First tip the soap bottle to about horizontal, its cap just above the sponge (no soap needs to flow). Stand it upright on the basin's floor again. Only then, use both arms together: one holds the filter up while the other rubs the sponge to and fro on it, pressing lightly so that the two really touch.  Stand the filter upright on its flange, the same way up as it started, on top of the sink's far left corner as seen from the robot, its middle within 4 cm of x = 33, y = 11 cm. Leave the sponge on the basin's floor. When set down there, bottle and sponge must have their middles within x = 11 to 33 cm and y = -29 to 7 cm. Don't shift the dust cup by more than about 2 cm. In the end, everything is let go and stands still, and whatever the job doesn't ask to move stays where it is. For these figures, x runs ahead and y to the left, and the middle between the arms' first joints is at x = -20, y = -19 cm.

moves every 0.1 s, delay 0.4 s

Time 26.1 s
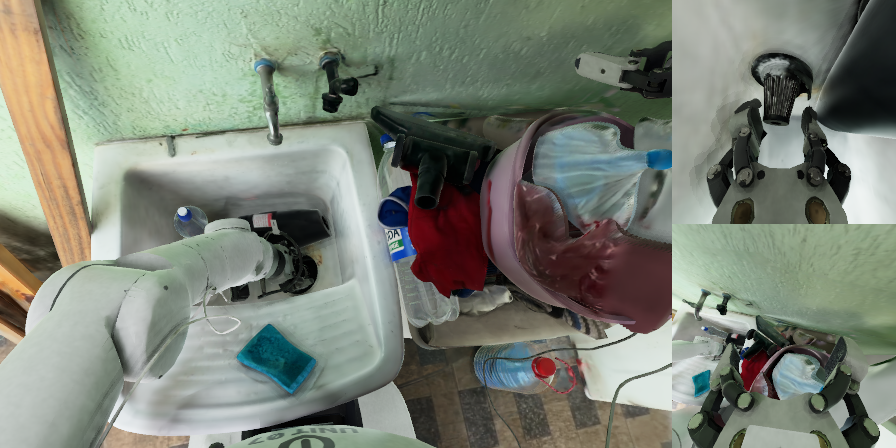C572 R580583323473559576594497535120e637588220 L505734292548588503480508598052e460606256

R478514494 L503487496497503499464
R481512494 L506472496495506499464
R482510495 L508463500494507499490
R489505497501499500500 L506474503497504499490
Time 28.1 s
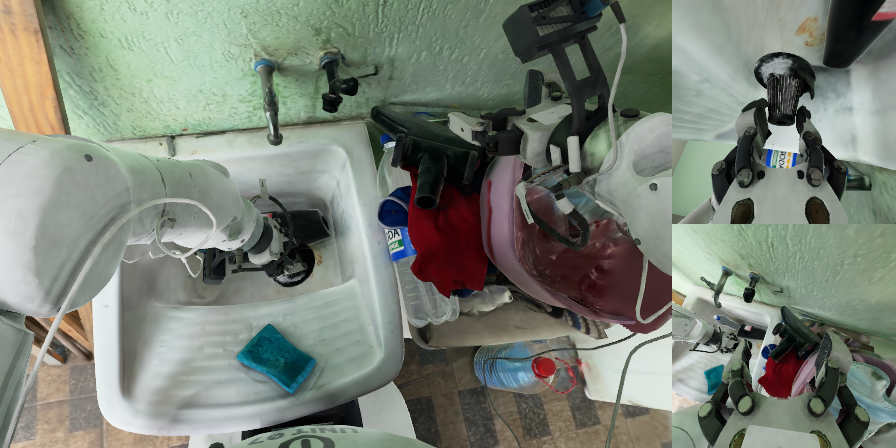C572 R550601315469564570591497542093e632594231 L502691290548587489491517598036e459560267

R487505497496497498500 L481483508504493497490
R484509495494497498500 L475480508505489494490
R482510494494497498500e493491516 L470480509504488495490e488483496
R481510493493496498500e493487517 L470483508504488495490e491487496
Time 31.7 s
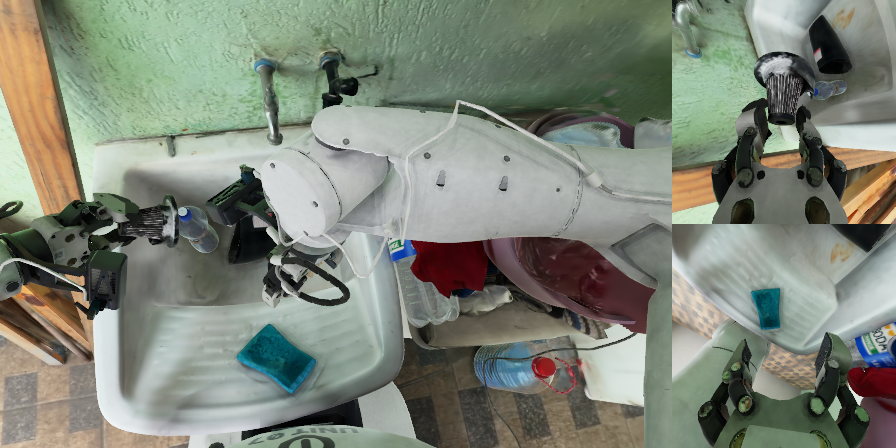C572 R499647269489597477566524571093e587580275 L445651296560557556487576436036e398537240

R497516487496498498500 L498496505490488489490
R497513490497499499500e490499502 L498496504492491491490
R496513490497499499500e490498502 L498497504490489490490
R498513491498498498500 L498497504491490491490
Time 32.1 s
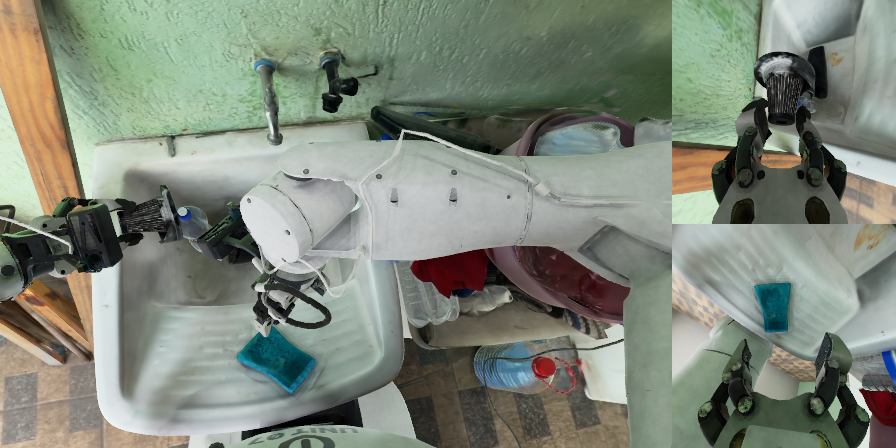C572 R497656261493595470564528572093e581582276 L445651296560557556525553419036e391540233

R497510492498499499500 L498498504493492493490
R498508493498499499500 L498498504495493494490
R498507494 L498498503496494495490
R499506494498499500500 L498499502496495496490
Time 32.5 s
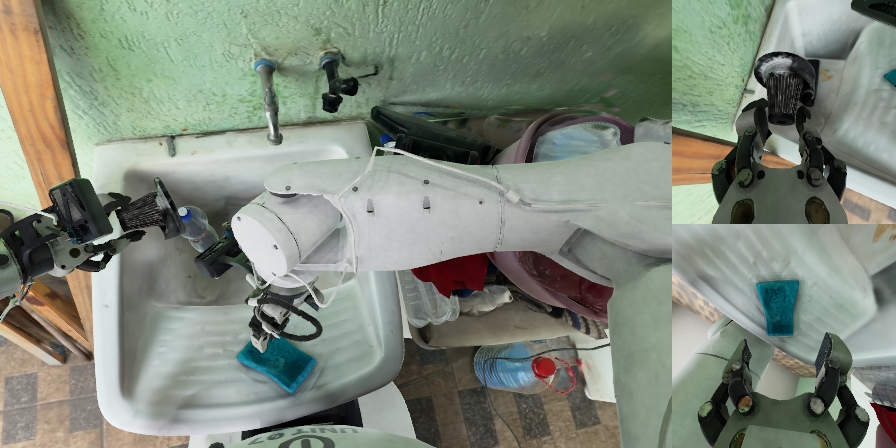C572 R495662255495593465563530572093e577584277 L445650296559557556548531418036e388542229

R499506495e494496501 L498499502496496496490
R499506496499499499500e493495502 L498499503496496496490
R499505498 L497499503496496497490
R499504498 L498499503498497498490e496504494
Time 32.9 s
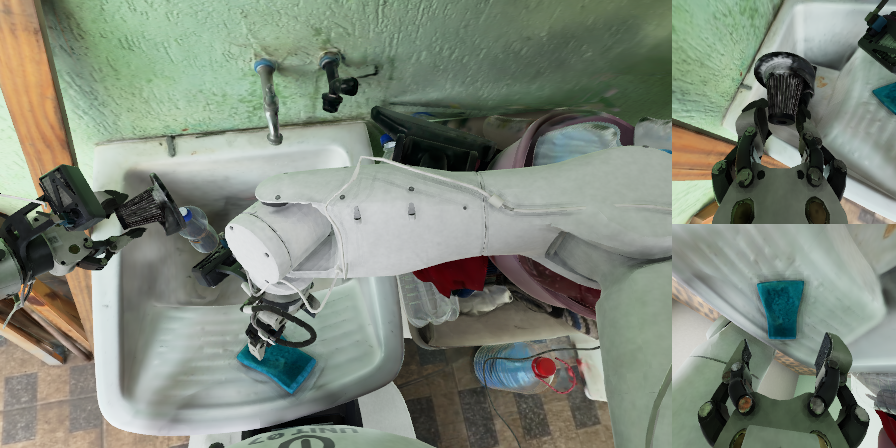C572 R494665253497593463562531572093e575585277 L445650297559557557557521420036e387543228

R500502498 L498498503e496503494
L499498502
L499499502
L498499502
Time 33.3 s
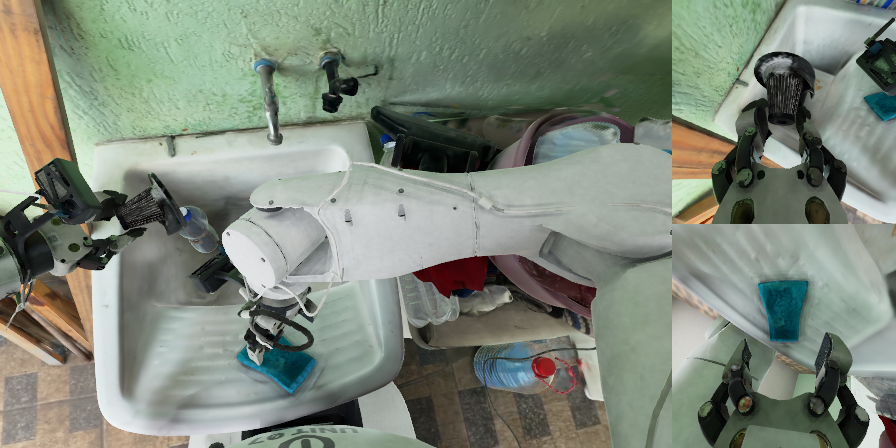C572 R494667251498592461561532572093e573585277 L445650297559558556562512423036e386544227

L498499502
L498499502
hold
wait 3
R500513494499500500500
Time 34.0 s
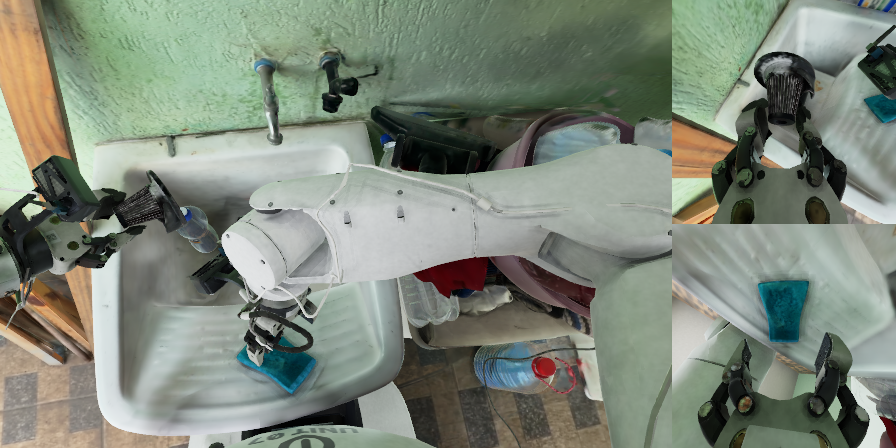C572 R494667251498592461561532572093e573585277 L445650297559557557563512423036e385544226

R499524488499499499500
R500526486
R500520489
R501511495
R501509496
R500509496
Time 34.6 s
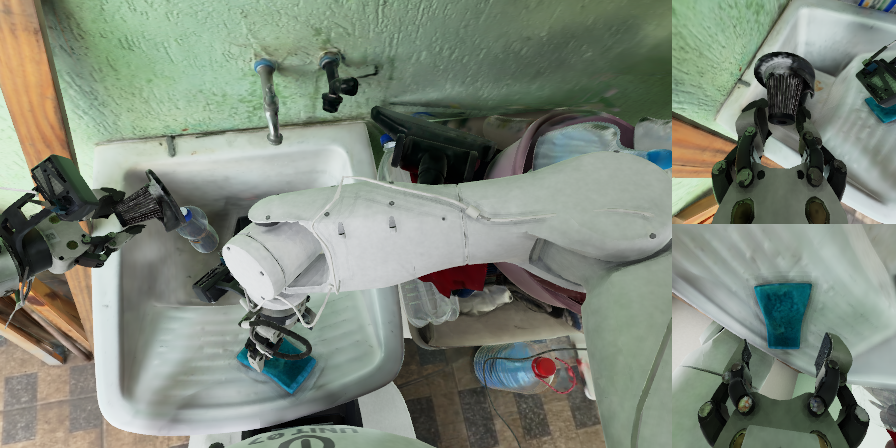C572 R494673248499592461561532573093e571588276 L445649298559557557563512423036e385544226

R501510495
R501508496
R501507497
R500506498
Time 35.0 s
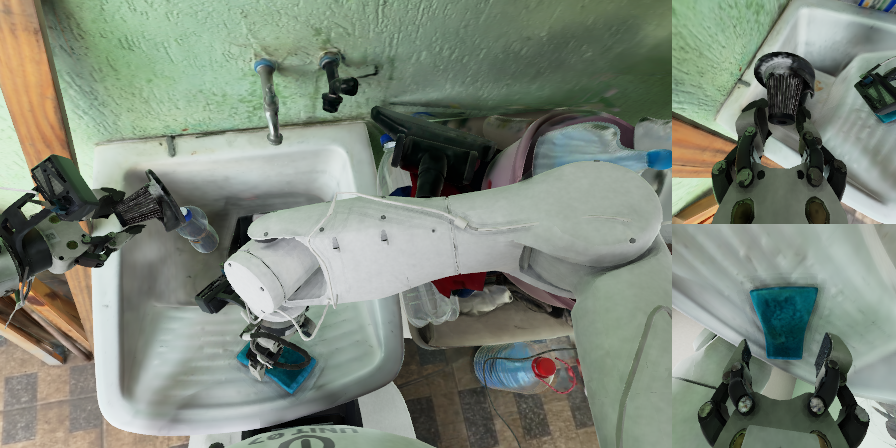C572 R494678246499592461561532573093e570591276 L445649298559557557563512423036e385544226

R500506498
R500506498
R501505498
R501503499
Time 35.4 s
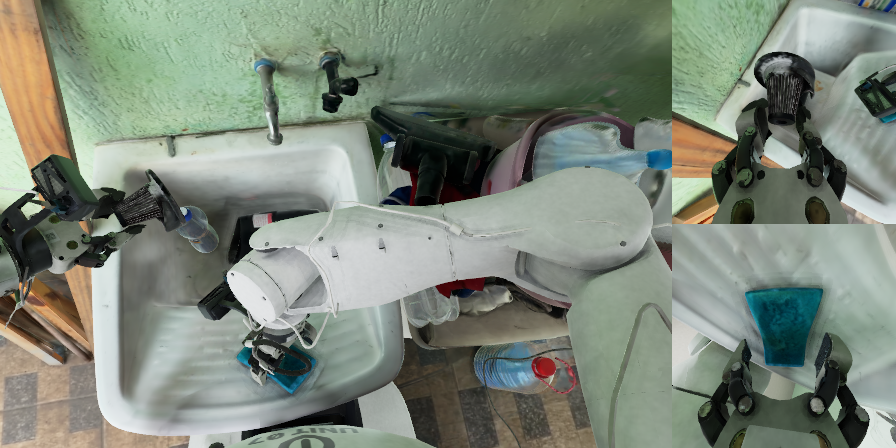C572 R494681243499592460561532573093e570593275 L445649298559557557563512423036e385544226

hold
hold
hold
R500501501500500499460
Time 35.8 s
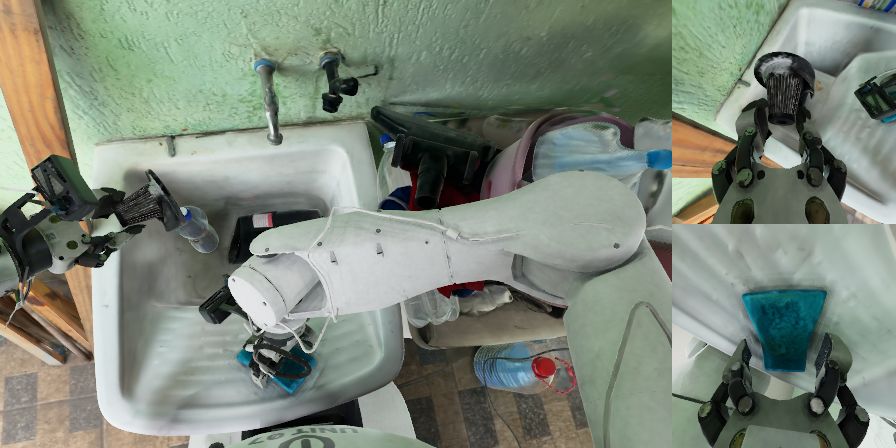C572 R494683242499592460561532573093e570595275 L445649298559557557563512423036e385544226

R500501501500500499460
R500500500500500500460
R502501500500500500460
R510491507500500500460 L505502494501498496490
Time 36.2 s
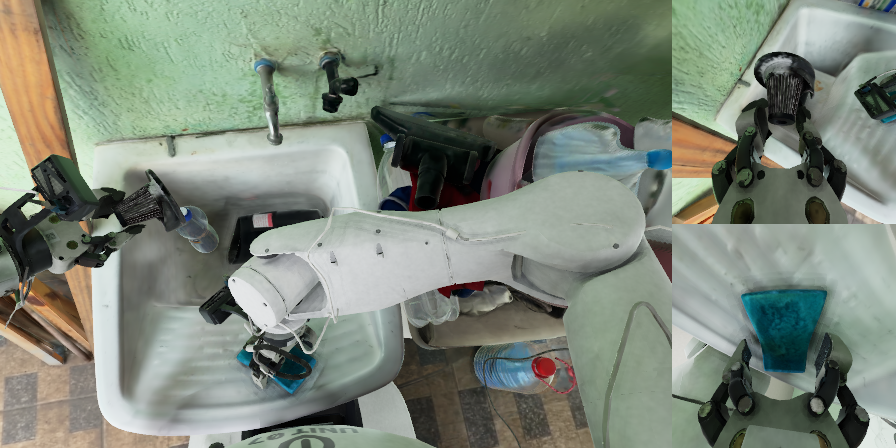C572 R494684242499592460561532573087e570595275 L445649298559557557563512423036e385544226

R519480513499500499460 L510503489503495493490
R519475517500500500460 L512506485503495492490
R513471519 L514505484503495491490
R510468519500500503490 L514505483503495490490
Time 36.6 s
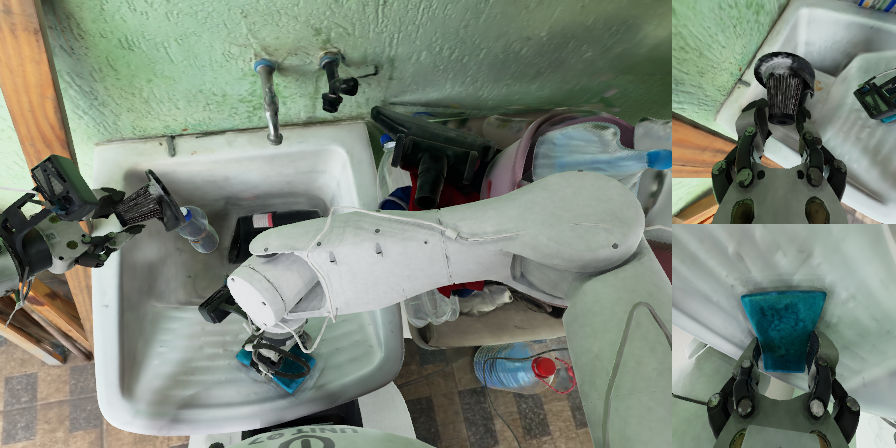C572 R494683242499592460561532573065e570595275 L445649298559557557563512423036e385544226

R507470519501500503490 L513506483503495490490
R499470518501501503490 L512507484503495491490
R489468518500500505490 L514507483503495490490
R486468518500500505490 L514506483503495490490
